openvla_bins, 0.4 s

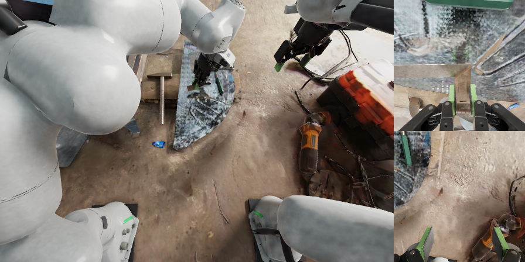R 316 -220 572, -2 37 93, 97 -20 10, 88. L -2 -210 757, -33 46 83, 31 88 -36, 24. Camera 710, 2 -38 -93

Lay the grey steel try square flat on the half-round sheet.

128 128 128 128 128 128 254 128 128 127 128 127 128 1
